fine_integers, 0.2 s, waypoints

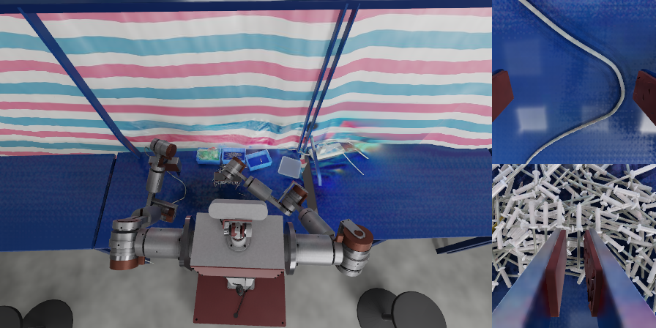R 485 97 32, 39 6 -92, 2 -100 -6, 11. L 460 422 107, -2 0 -100, -1 -100 0, 84. Camera -176 -26 1421, 48 1 -88, 4 -100 1
48454,9737,3219,-30212,-139,-6091,1106,46037,42179,10700,-31367,101,352,8400

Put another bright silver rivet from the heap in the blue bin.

48445,9744,2921,-30222,-94,-6094,1010,46049,42184,10701,-31370,95,345,8400
